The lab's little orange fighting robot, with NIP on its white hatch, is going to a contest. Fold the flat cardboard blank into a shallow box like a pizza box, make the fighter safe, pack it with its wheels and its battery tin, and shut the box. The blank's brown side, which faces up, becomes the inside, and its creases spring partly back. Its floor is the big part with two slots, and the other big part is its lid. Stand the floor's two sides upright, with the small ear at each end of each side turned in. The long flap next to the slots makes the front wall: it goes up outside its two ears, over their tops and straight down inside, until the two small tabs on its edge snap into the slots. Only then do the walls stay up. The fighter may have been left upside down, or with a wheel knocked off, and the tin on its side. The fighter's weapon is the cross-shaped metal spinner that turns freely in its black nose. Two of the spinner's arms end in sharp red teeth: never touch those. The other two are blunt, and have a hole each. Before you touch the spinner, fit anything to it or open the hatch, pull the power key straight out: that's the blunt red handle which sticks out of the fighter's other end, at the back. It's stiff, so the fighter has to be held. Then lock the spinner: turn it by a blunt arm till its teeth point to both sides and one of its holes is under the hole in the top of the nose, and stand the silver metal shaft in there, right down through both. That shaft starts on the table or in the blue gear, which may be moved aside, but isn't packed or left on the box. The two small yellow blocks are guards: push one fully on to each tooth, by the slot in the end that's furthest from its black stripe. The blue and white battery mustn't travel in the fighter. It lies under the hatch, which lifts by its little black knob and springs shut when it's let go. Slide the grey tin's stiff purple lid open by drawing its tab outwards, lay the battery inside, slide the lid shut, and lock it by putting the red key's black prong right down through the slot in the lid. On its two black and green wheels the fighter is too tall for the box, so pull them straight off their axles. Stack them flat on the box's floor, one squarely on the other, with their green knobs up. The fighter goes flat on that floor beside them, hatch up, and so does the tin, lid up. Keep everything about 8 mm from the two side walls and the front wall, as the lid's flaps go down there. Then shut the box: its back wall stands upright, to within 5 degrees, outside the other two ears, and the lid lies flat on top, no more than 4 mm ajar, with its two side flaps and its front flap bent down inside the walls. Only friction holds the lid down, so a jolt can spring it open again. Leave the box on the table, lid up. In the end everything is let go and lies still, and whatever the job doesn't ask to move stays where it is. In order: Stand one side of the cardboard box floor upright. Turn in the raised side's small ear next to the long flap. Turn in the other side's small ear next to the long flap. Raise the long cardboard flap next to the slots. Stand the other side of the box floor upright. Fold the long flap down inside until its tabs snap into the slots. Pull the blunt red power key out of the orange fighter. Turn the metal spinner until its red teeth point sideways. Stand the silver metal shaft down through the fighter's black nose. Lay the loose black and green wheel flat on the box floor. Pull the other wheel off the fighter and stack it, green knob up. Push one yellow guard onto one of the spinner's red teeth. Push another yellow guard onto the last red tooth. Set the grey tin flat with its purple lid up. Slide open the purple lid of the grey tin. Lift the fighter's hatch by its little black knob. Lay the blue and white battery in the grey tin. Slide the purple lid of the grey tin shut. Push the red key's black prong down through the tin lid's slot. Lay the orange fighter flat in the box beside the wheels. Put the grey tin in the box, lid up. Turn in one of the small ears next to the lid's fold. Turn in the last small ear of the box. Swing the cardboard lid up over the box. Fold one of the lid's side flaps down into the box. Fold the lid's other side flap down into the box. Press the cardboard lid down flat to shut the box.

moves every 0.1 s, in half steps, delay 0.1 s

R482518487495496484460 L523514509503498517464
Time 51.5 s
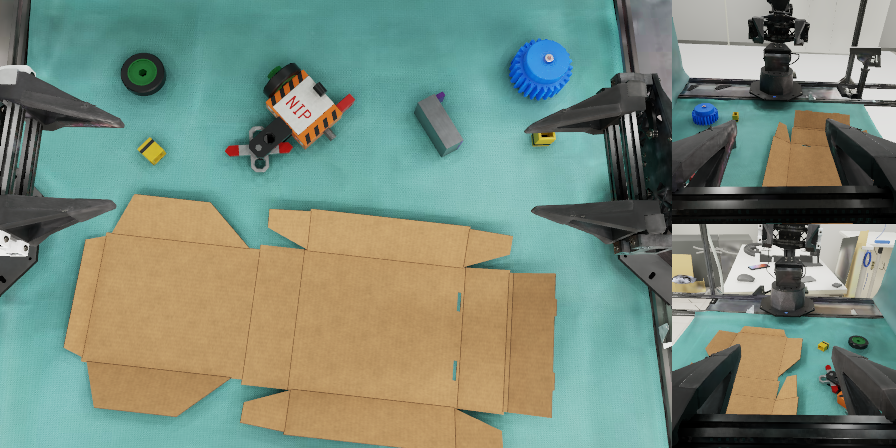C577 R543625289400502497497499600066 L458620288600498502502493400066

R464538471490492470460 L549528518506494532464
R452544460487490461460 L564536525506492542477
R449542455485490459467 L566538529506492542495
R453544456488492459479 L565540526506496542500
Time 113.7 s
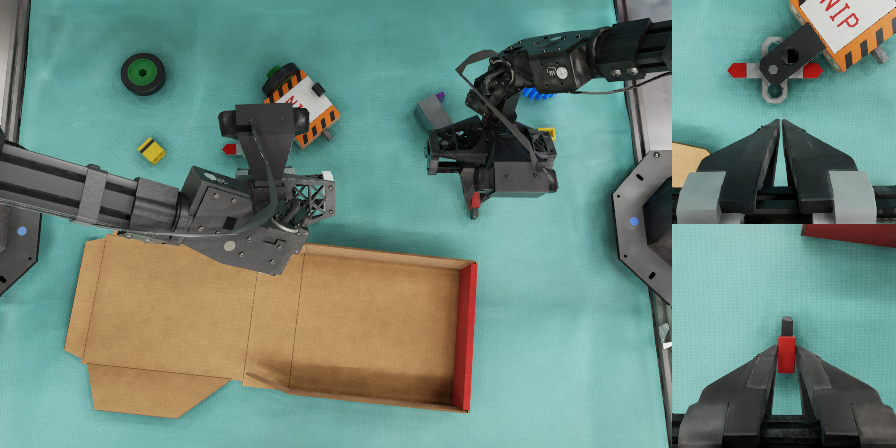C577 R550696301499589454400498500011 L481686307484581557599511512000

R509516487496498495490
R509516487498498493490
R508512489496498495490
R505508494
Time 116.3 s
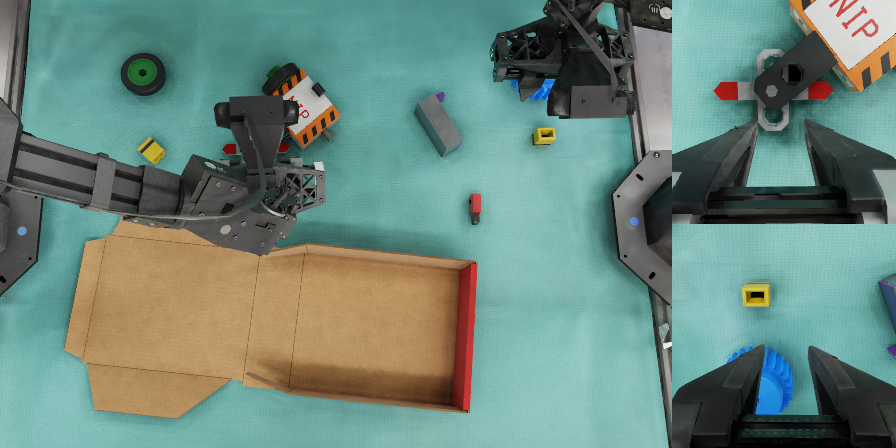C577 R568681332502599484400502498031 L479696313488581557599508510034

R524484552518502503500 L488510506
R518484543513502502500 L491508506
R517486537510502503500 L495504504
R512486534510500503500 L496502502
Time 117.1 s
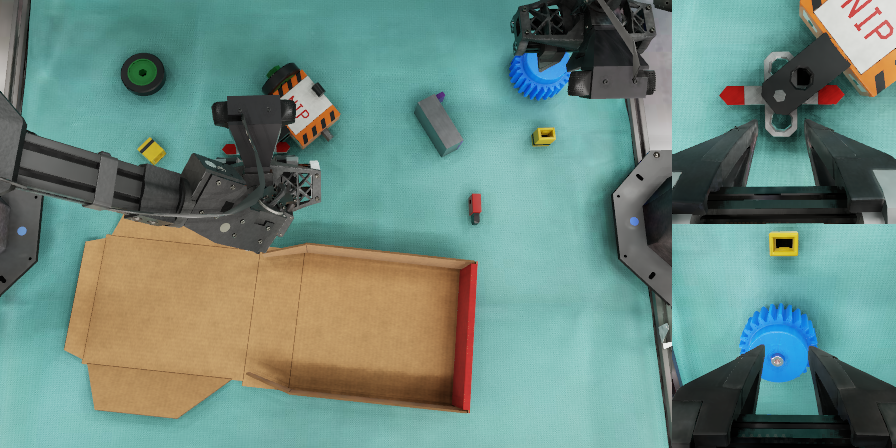C577 R574680342502600494400502498031 L477697314486581557599510510034

R506484529510500503500
R505486526509500504500
R501486523508502503500
R500488517505502504500
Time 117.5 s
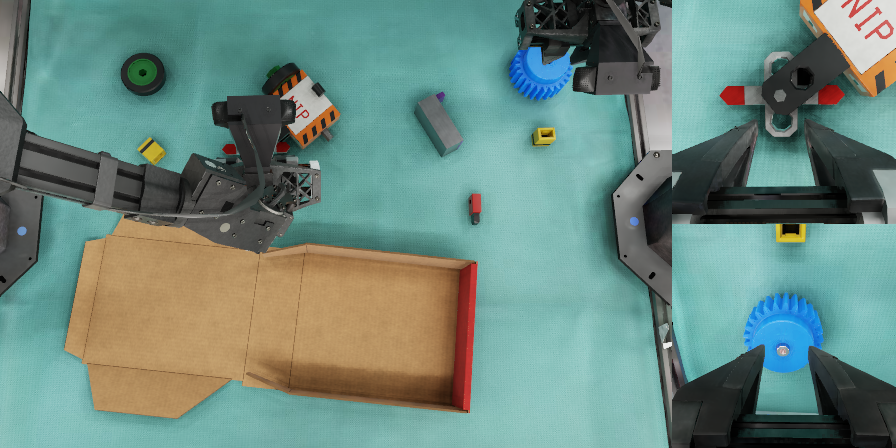C577 R575679344502600497400502498031 L477697314486581557599510510034

R498488516505502504500
R498488516505502504500
R498488516505502504500
R498490513505502504500
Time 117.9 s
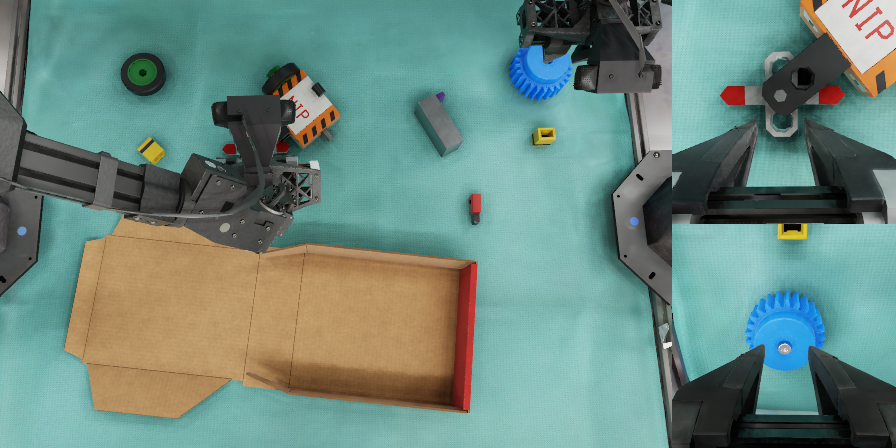C577 R576679344502600497400502498031 L477697314486581557599510510034

R498492509
R499494504
hold
hold
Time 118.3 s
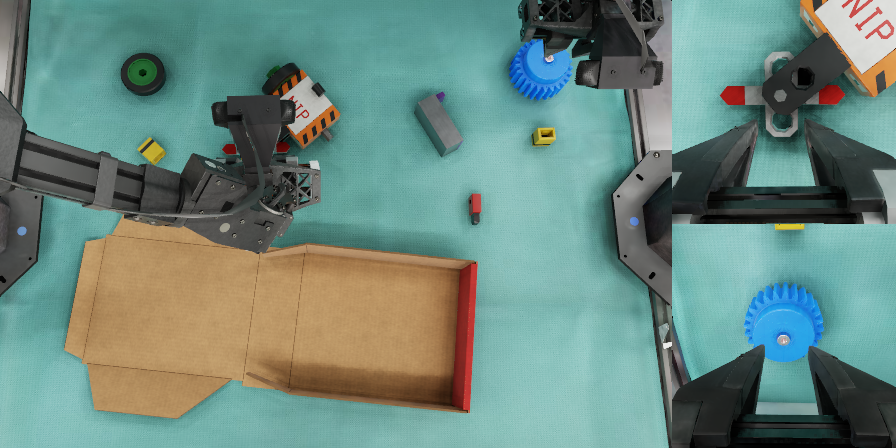C577 R575678346500600499400500499031 L477697314486581557599510510034

hold
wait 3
L503498500500500500483
L500500500500500500483
L502500501500500500490
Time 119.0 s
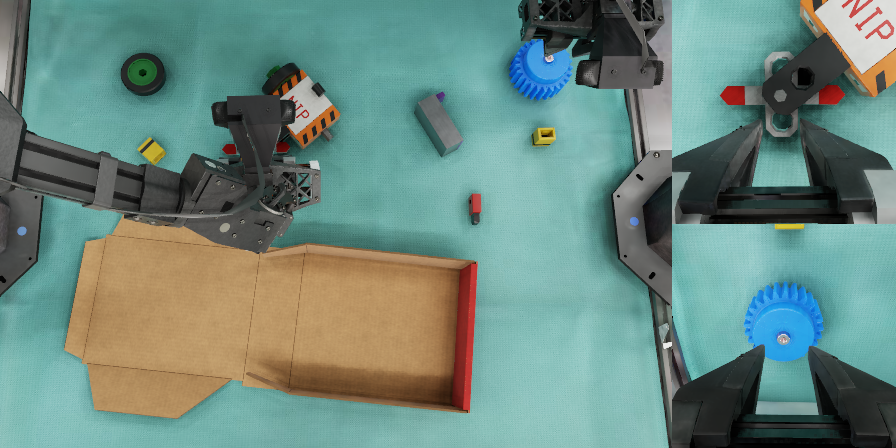C577 R575678346500600499400500499031 L477697314486581557599510510025

L503498500500502500494
L502500501500500500494
L500500500500500500494
L503500500500500500504
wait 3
R502518511 L497500500499516502500
R503532520 L494498501498532503500
R504532518 L494498501498528503500
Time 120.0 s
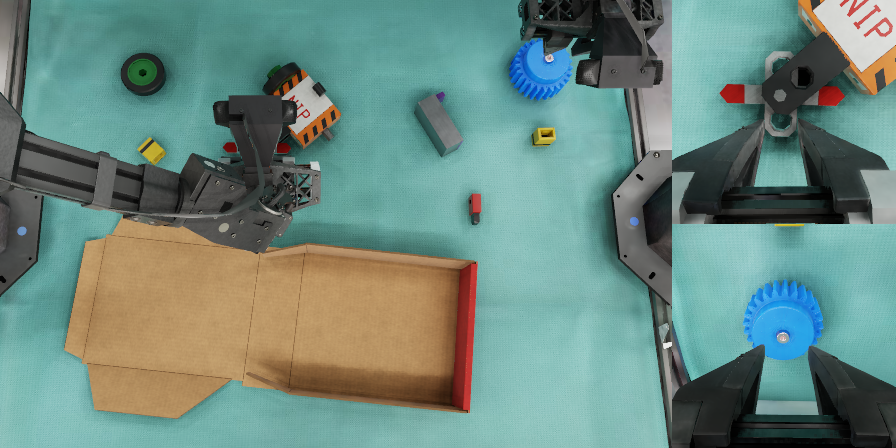C577 R575679347500600500400500498031 L477697314488581557599511505024

R504530511 L491498498496530505500
R505530506 L491498498496538505500
R505534504 L488496499495544504500
R506534499 L487496501494544505500
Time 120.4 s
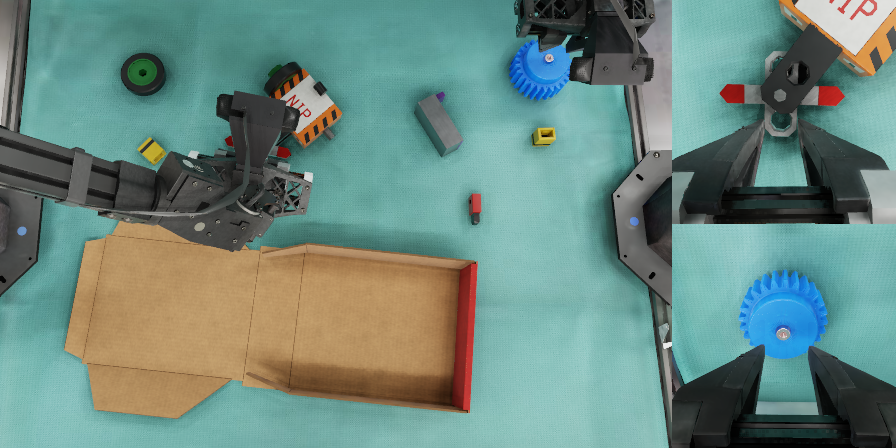C577 R575682350499600501400499499031 L477697314498582557598514484024

R508528493 L492498501496530502500
R507528490 L490498503496528502500
R507528490 L490498503495532504500
R506524492 L490498503496526502490
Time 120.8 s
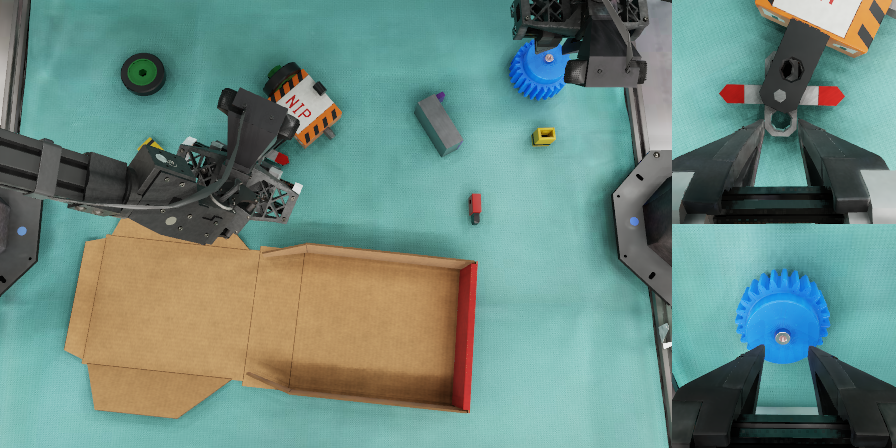C577 R575685350499600501400499499031 L476697314507583555592516465024

R507518490 L490498503496528502504
R507516490 L489496504496534505500
R507514490 L489496504495534504500
R507514490 L489498504495532504500
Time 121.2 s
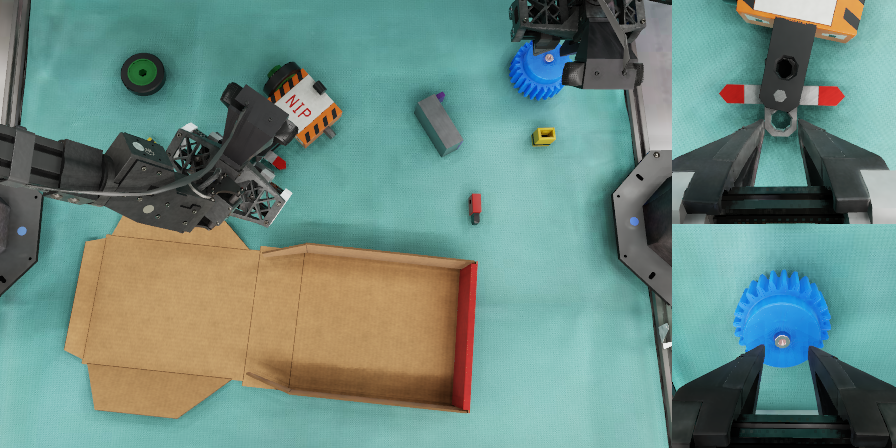C577 R575687351499600501400499499031 L475697314516585551582517445024

R507514490 L489498504495530504500
R505510494 L489498504495528504500
R504504495 L492500501497518500500
R502502497 L493502502498508499500
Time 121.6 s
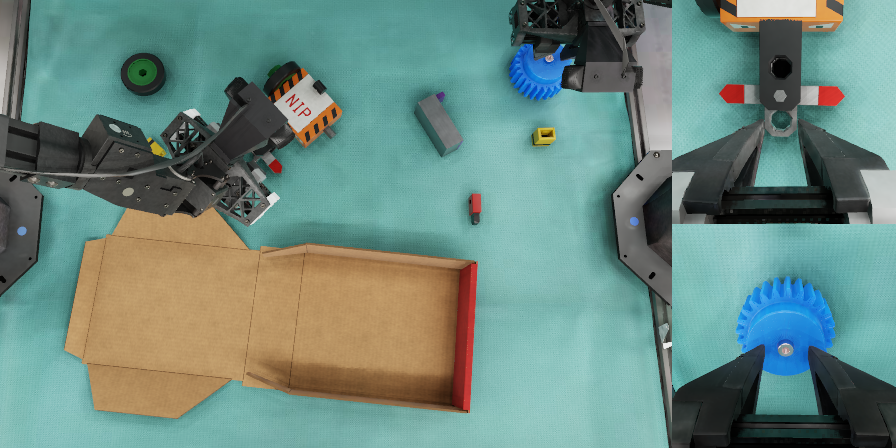C577 R576688350500600500400500499031 L474696315523586545570518431024

L494502501
L494500501
L494500501
L494500501
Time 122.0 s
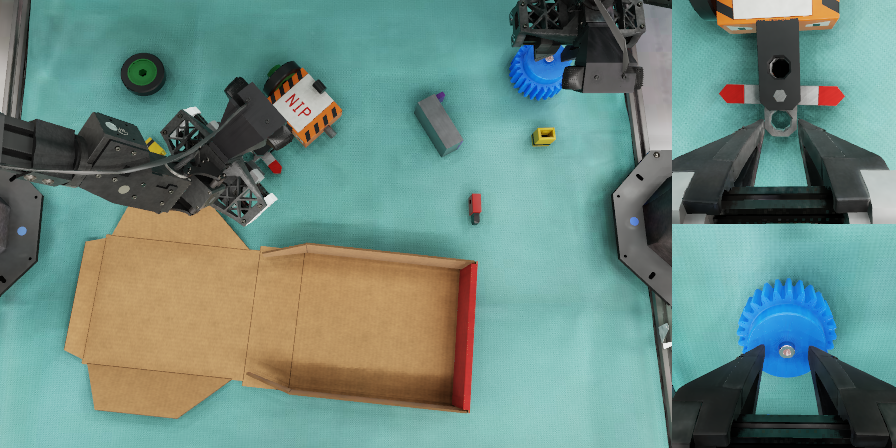C577 R576688349500600499400500499031 L474696315524586545568518429024

L496500499
hold
hold
hold
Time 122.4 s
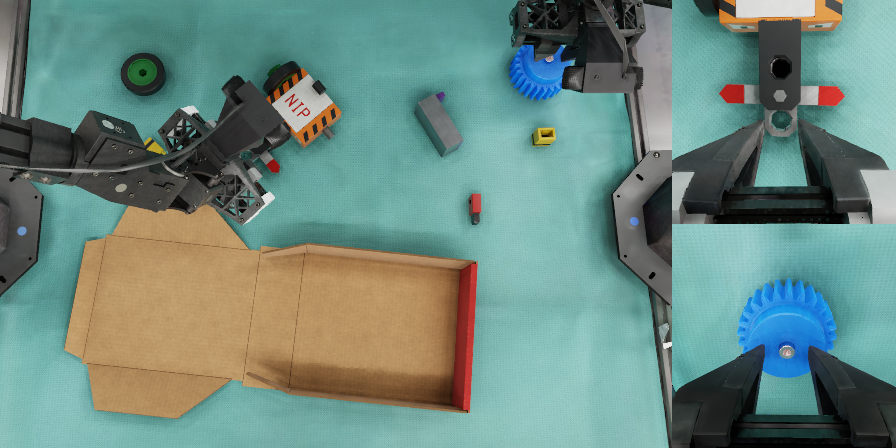C577 R576688349500600499400500499031 L473696315524586545568518429024

hold
R500504500
R500508500
R500512500
R500500500
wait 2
R500498500
R500496500
R500494500
R499494502
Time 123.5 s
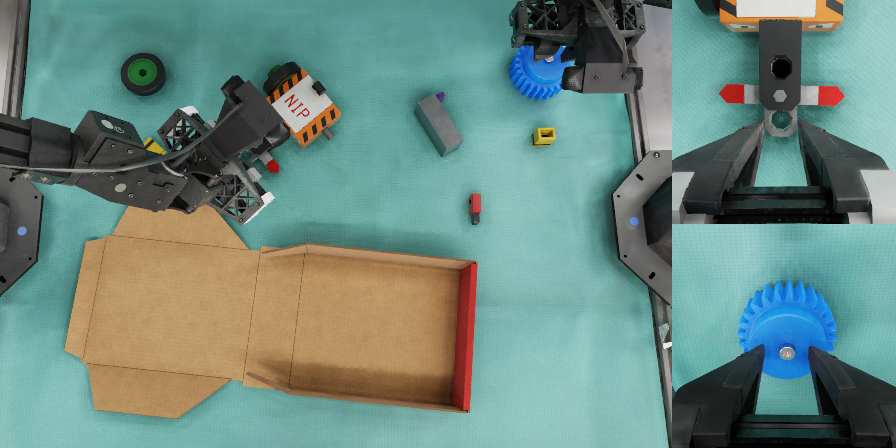C577 R576688349500600499400500499031 L473696315524586545568517429024

R498494503502500501469 L502500501500500500514
R498494503502500501469 L502500501500500500510
R498494503502500501483 L500500500500500500506
R498494503502500501489
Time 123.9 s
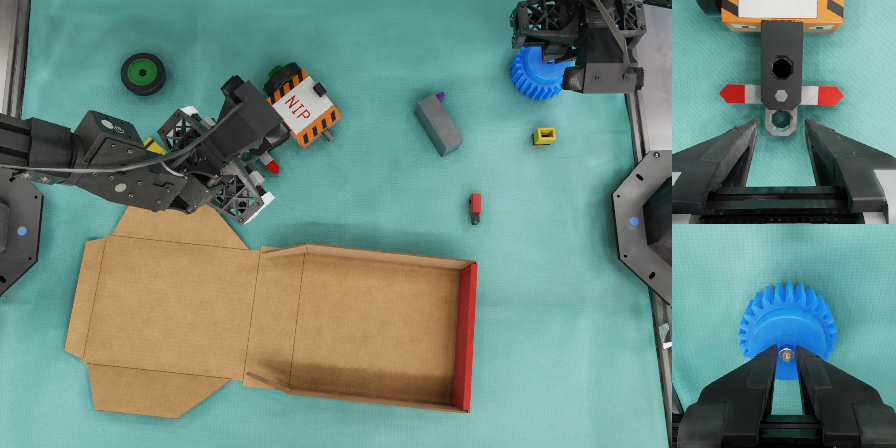C577 R576688349501600498400501499012 L473696315524586544568517429034

R498494503502500501489
R496494505502500501489
R496496505
R498498503
hold
R498498503
R498498503
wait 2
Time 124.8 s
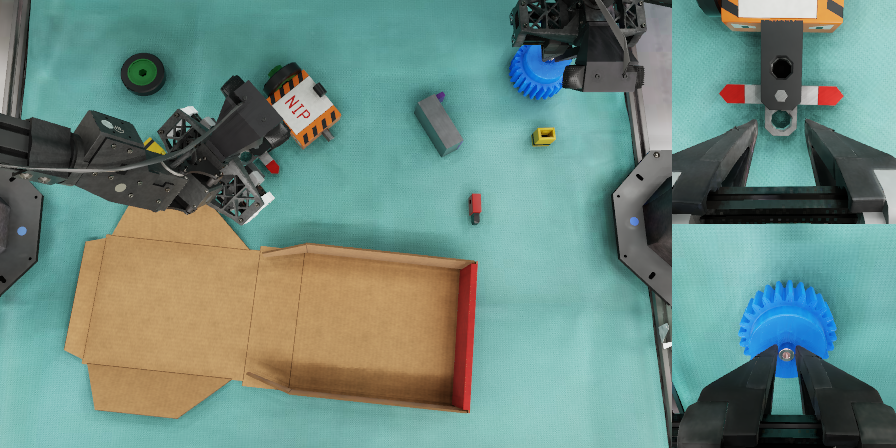C577 R576688349500600499400500499012 L473696315524586544568517429034

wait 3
R500494500 L490474490
R500490500 L480448480
R500486500 L473430473
R500482500 L458452499491498506500
R501480498 L446474530482494511500
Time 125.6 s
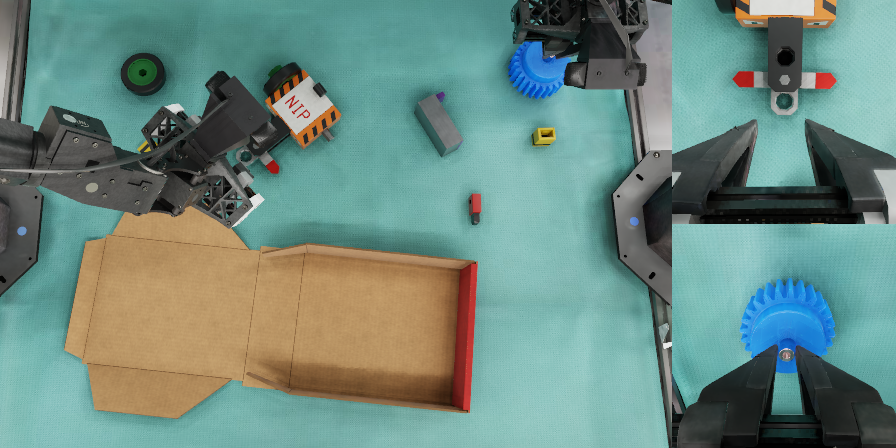C577 R576686349500600499400500499012 L470687312525587543567517428034

R501482498 L440490550478488513500
R501480498 L442496559476488512500
R501480498 L441498556474490511500
R501478498 L440500560474490511500
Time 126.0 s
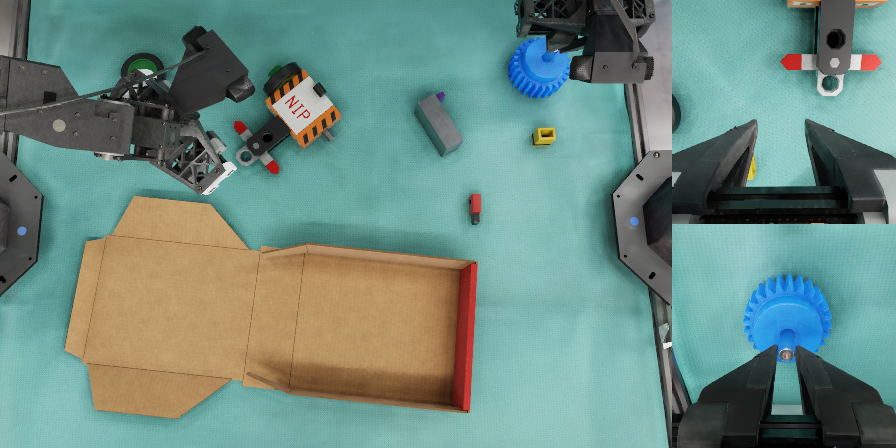C577 R576682350500600499400500499012 L461684320517593533567513427034

R501484498 L455500544482490507500
R502486497 L458500544482490507500
R501482498 L456498547478492509500
R501480498 L449496559477490511500
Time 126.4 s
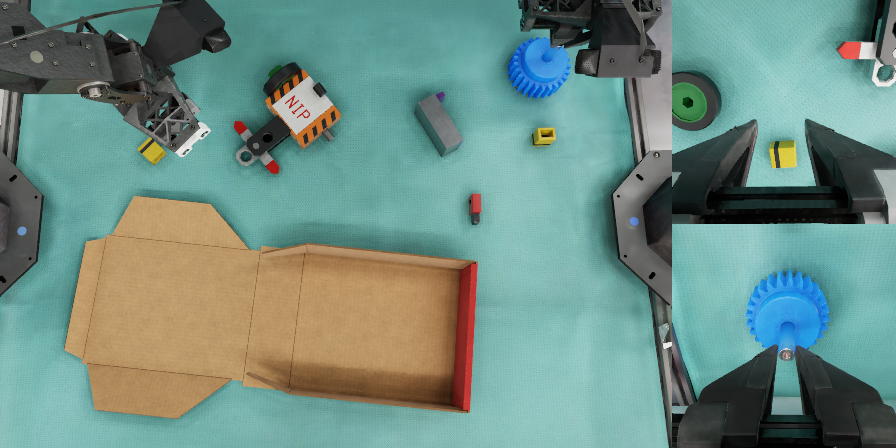C577 R576679349500600499400500499012 L451684328510597522569509428034

R501484498 L464496548484490505500
R503484500 L470498540485492507500
R503482500 L475502537485496507500
R503482500 L475502537485494507500
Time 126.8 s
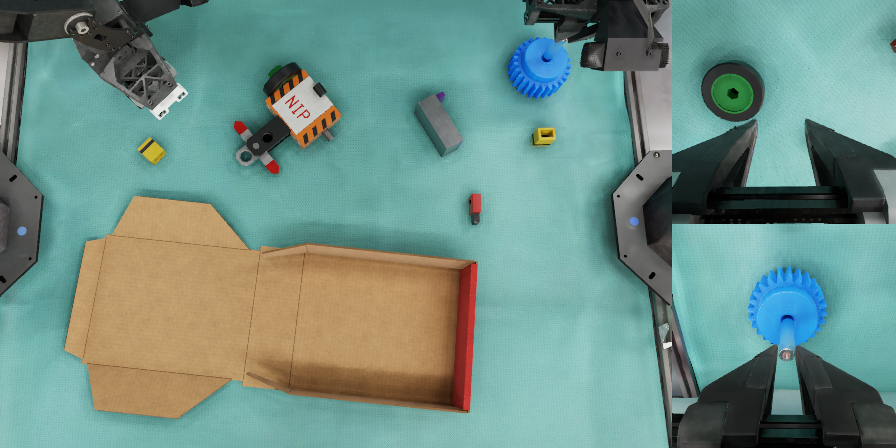C577 R576675349500600499400500499012 L444683335505599513571505430034

R503486500 L479502532488494506500
R501492498 L484502525489496504500
L489502522492498504500
L490502520493496502500
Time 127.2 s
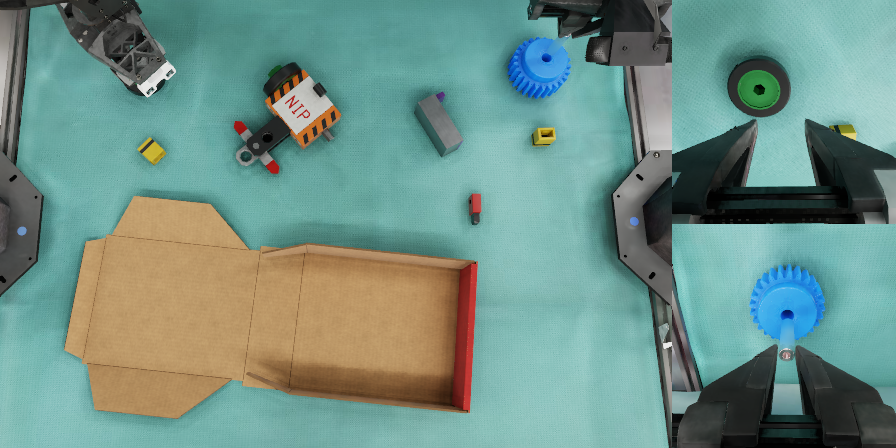C577 R576673349500600499400500499012 L440682339502600507572503430034

L490504520494496501500
L490504520494496501500
L490502520494498501500
L494504518
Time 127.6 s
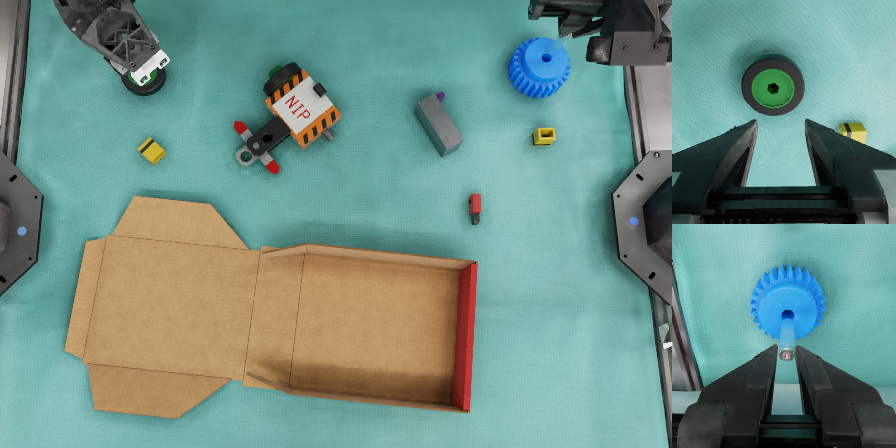C577 R576673349500600499400500499012 L437682342500600503573502431034

L498504513
L501504508
L502504507
L502504507
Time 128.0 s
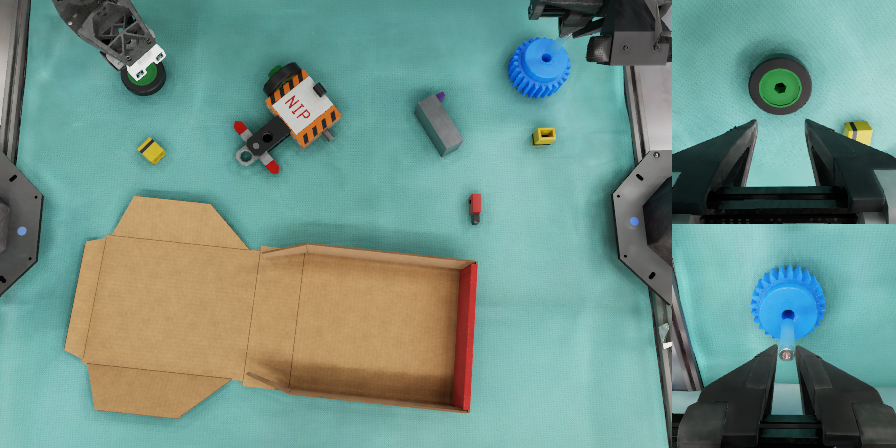C577 R576672349500600499400500499012 L436682343500600502573502431034

L502504507
L502502507
L502502504
hold
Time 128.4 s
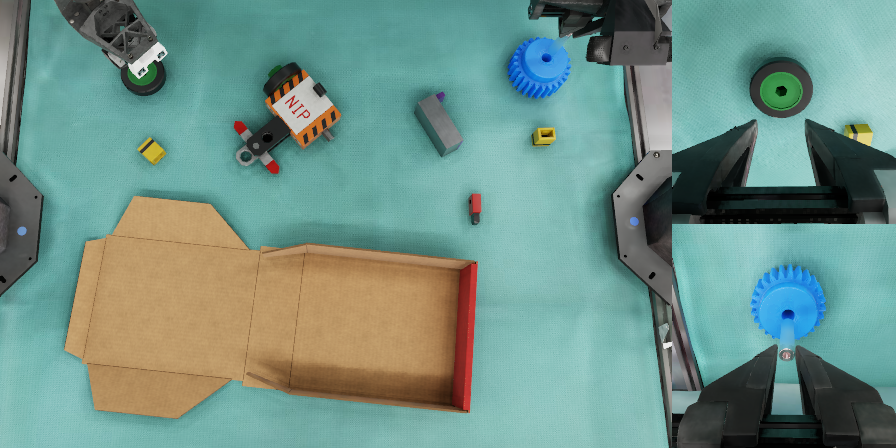C577 R576672349500600499400500499012 L437682344500600502573501432034

hold
hold
hold
R472490507502498501490 L502504501499500502532
R447480515 L502512501499500502532
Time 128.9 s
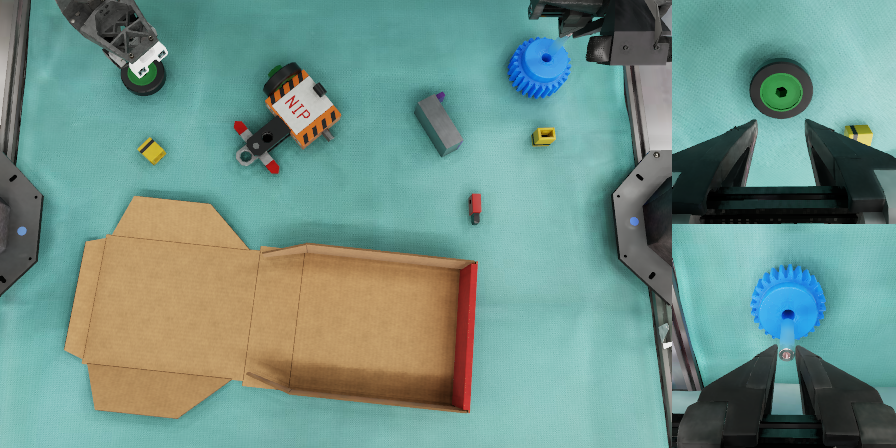C577 R576672350500600499400500499012 L437683344500600502573501432040

R427474518504494501490 L502514501500500500519
R444480511503494500490 L500510500
R442482507503494500490 L498514496
R434482509503496500490 L496516495
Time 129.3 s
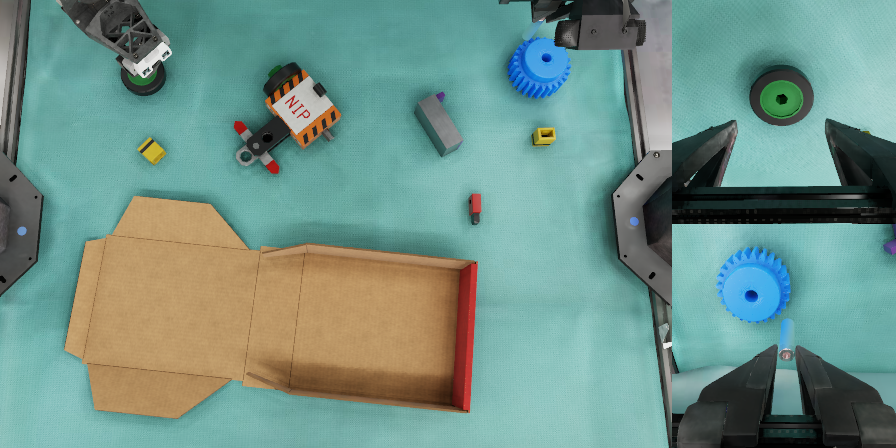C577 R566669353500600501400500497012 L438684345500600502573501432065

R418480507504494501490 L495520494
R439484502504494501490 L496518492
R440490498504494501490 L494518491
R430492498504496501490 L494520491
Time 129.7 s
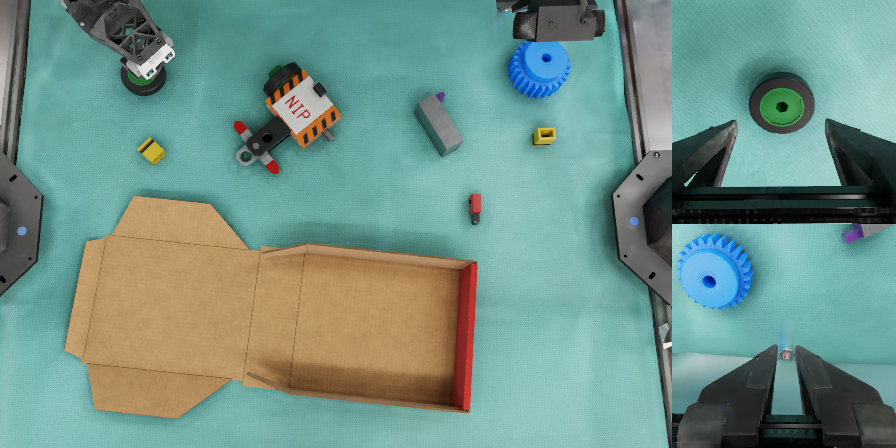C577 R555666354500600503400500495012 L438686346501600503573501432065

R416494495503494502490 L493522492
R439494495503494502490 L494518491
R440496490503496502490 L494518491
R429494488505496504490 L494518491
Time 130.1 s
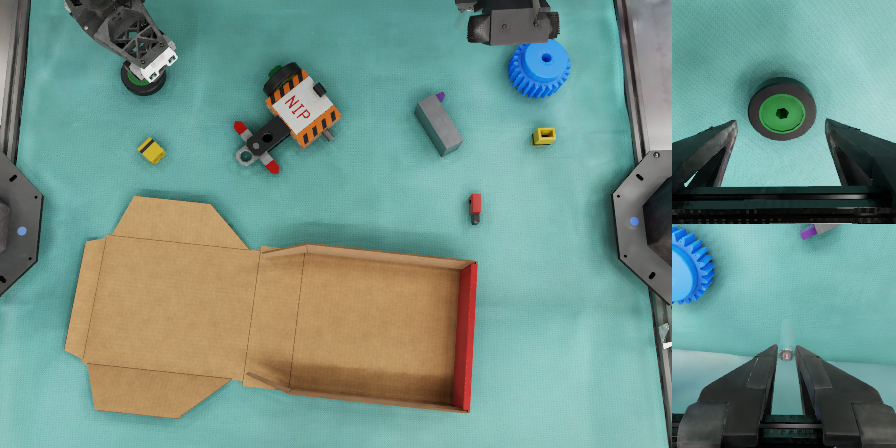C577 R542666354500600505400500493012 L438689346501600503573501432065

R416496483505494504490 L494520491
R436496483503494502490 L494516491
R439496482503494502490 L494516491
R434496479505496504490 L494518491
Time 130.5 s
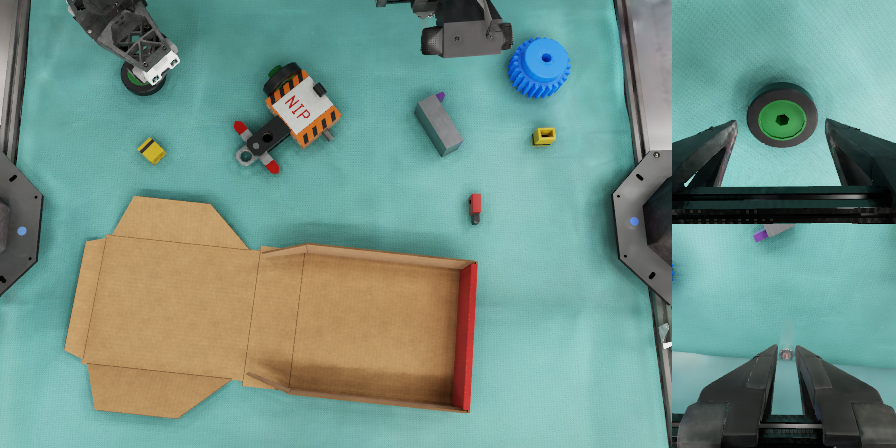C577 R530666352499600506400499491012 L438691346501600503573501432065

R421496472505496504490 L493520490
R439494475503494502490 L493516490
R441496472504494505490 L493514490
R435496470504496505490 L494516488
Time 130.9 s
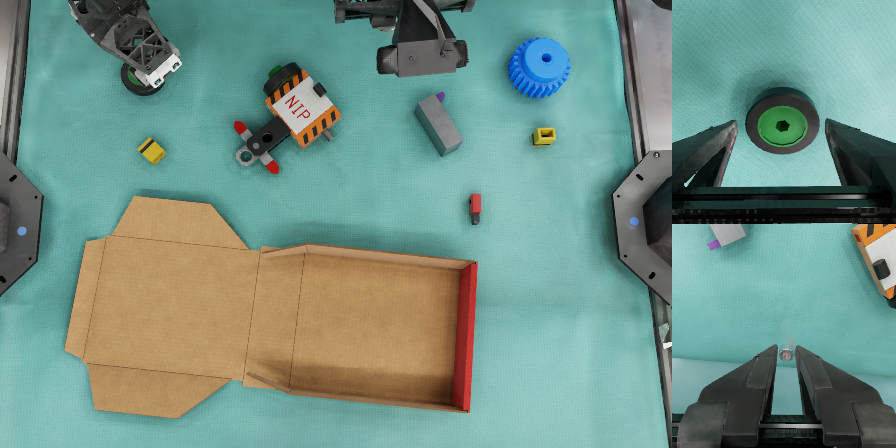C577 R519667348498600508401499488012 L438693346501600503573501432065

R427498464504496505490 L494518488
R443496466504494505490 L493514490
R446496462504494505490 L493514490
R440498460504496505490 L494516488
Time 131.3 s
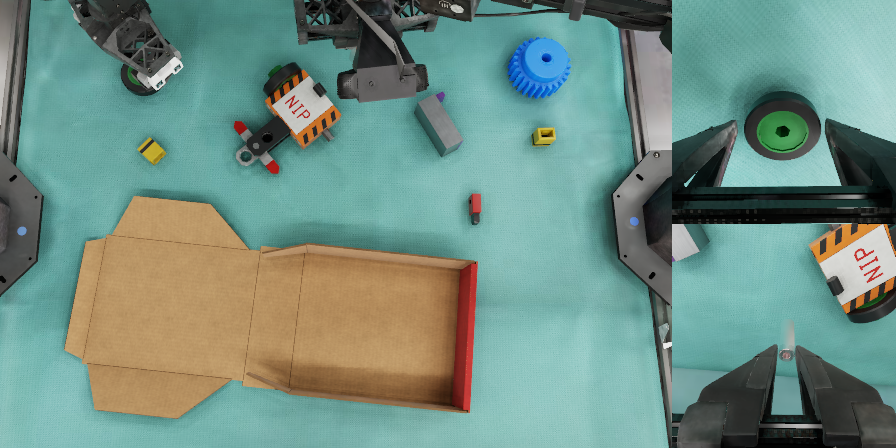C577 R509669342497599509401498487012 L439695346501600503573501432065

R432500455504496505490 L494518488
R447496461504496505490 L494514488
R451500459502496507490 L493510490
R446504458504496508490 L493506490
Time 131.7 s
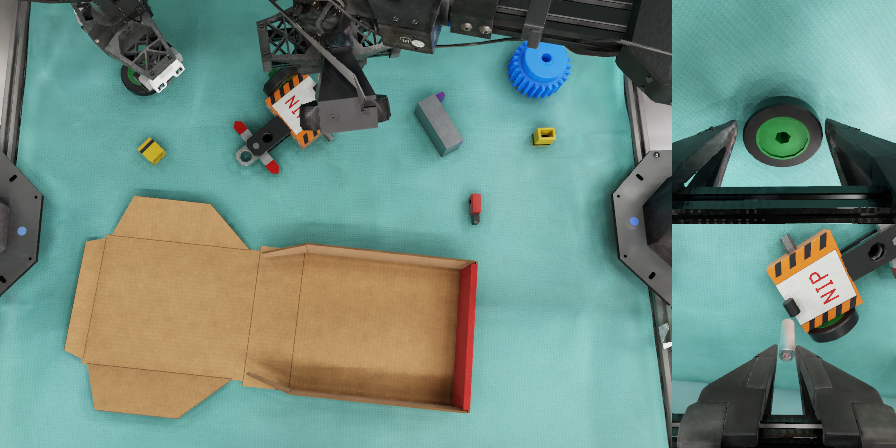C577 R499672336496599511401497485012 L439696346501600503573501432065

R446506455504496508490 L493506490
R448506449502494507490 L494506488
R454504454502496507490 L494506488
R461500462502498507490 L496504492
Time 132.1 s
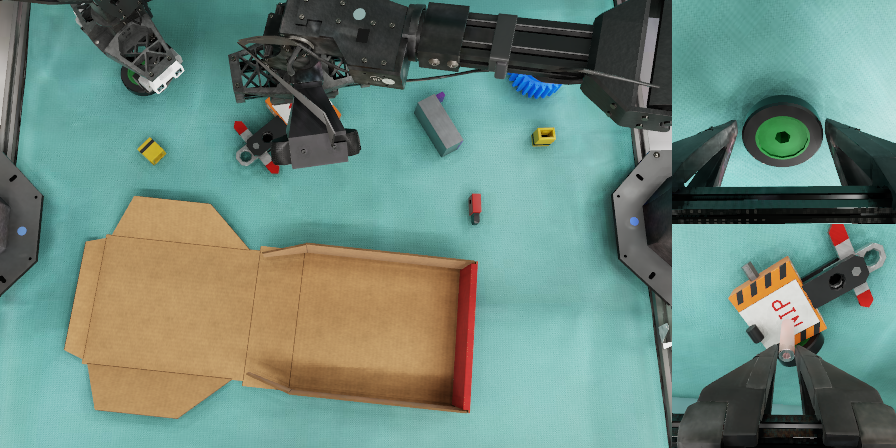C577 R491676328494599512401496484012 L438697346500600502573501432065

R470494473502498507490 L496502495
R475490479501498506490 L498500496
R480490480
R481488481501498506490
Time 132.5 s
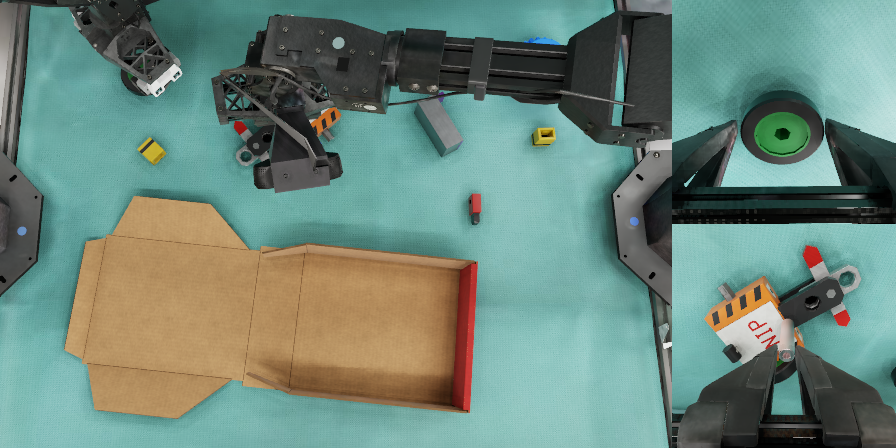C577 R487678324493599512402495483012 L437697345500600501573501432065

R481488481501498506490
R481488481501498506490
R483486483502498507490
R485486484501498506490
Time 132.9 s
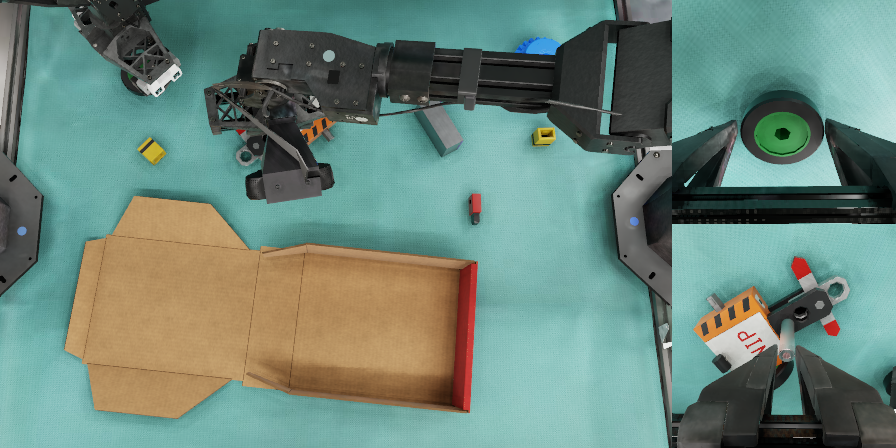C577 R485680322492599512402495483012 L437697345500600501573501432065

R485484487
R490482490
R493480492
R494480495
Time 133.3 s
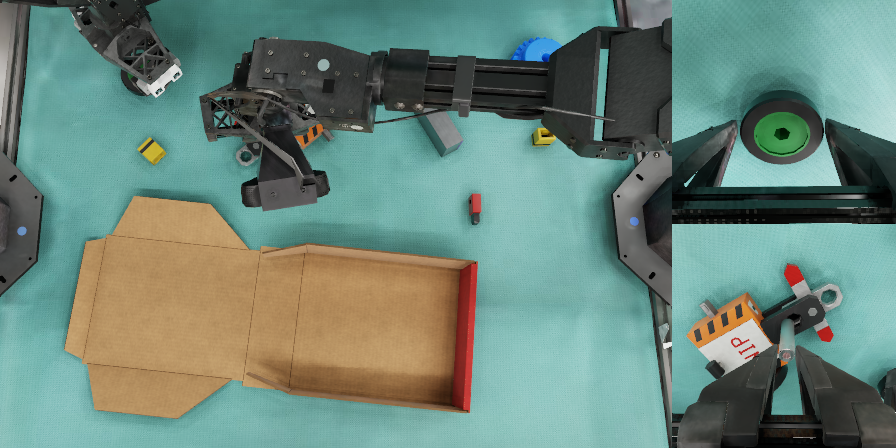C577 R483680320492599513402494482012 L437697345500600501573501432065

R494480495
R494480495
R494480495
R495482496
R497486498
R498486499
R500486500
